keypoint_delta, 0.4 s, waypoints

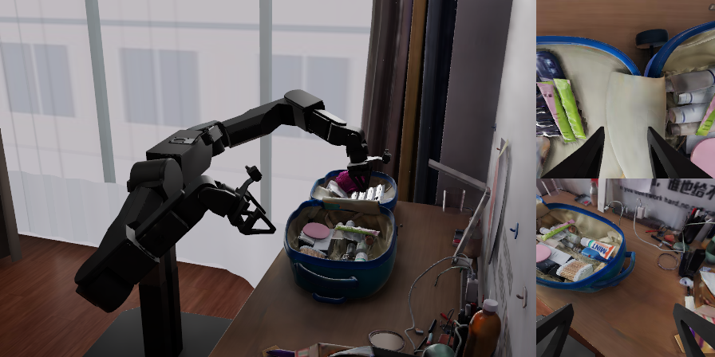R -6 558 1233, 82 54 20, 24 -1 -97, 99. L 318 660 1728, 22 97 -12, -33 -4 -94, 41. Base. Camera 827, 0 34 94, 100 0 0

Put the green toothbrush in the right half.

R500500501501501495499500504 L513508546499501496502501505 B500500501
